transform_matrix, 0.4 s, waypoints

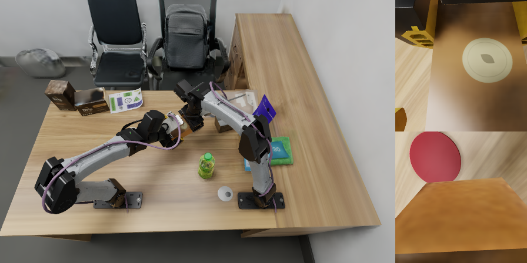R 309 8 147, 12 18 -98, -79 -58 -20, 58. L 266 75 161, 57 -50 -65, -77 -60 -22, 94. Camera -195 -10 945, 50 -2 -87, 0 -100 2
right matrix: 0.607 -0.786 0.116 0.309 -0.792 -0.584 0.178 0.008 -0.072 -0.200 -0.977 0.147; gripper: 0.058
left matrix: 0.277 -0.770 0.574 0.266 -0.630 -0.597 -0.497 0.075 0.726 -0.224 -0.650 0.161; gripper: 0.094

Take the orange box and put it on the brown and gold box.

right matrix: 0.608 -0.786 0.116 0.309 -0.791 -0.585 0.180 0.008 -0.074 -0.201 -0.977 0.147; gripper: 0.053
left matrix: 0.292 -0.781 0.552 0.261 -0.647 -0.586 -0.488 0.076 0.705 -0.215 -0.676 0.147; gripper: 0.079
